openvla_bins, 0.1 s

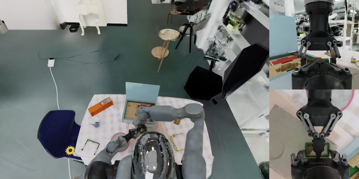R 58 360 1251, -2 63 78, -63 -61 48, 73. L 62 330 1219, 78 -42 46, 62 61 -49, 0. Camera 1258, 1 -63 -78

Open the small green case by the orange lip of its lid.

128 128 128 128 128 128 81 128 128 129 128 128 128 0
